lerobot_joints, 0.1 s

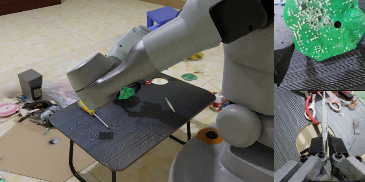R joints -40 47 11 87 6 -32 -60, 529 -209 57, 34 57 -75, 86 -52 -1, 8. L joints 7 -56 45 -101 -120 35 -72, 483 61 35, 33 -7 -94, -23 -97 0, 90. Camera -274 767 658, 61 -62 -50, -71 -70 0
{"right_j1.pos": -40.0, "right_j2.pos": 46.7, "right_j3.pos": 10.6, "right_j4.pos": 86.7, "right_j5.pos": 5.7, "right_j6.pos": -31.9, "right_j7.pos": -60.1, "right_grip.pos": 8, "left_j1.pos": 7.4, "left_j2.pos": -55.8, "left_j3.pos": 44.6, "left_j4.pos": -101.4, "left_j5.pos": -120.0, "left_j6.pos": 35.2, "left_j7.pos": -71.9, "left_grip.pos": 98}

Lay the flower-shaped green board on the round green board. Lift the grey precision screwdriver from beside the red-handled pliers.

{"right_j1.pos": -36.4, "right_j2.pos": 46.7, "right_j3.pos": 6.1, "right_j4.pos": 91.2, "right_j5.pos": 4.4, "right_j6.pos": -31.9, "right_j7.pos": -65.0, "right_grip.pos": 0, "left_j1.pos": 5.5, "left_j2.pos": -55.0, "left_j3.pos": 42.4, "left_j4.pos": -94.8, "left_j5.pos": -120.6, "left_j6.pos": 36.3, "left_j7.pos": -69.2, "left_grip.pos": 54}
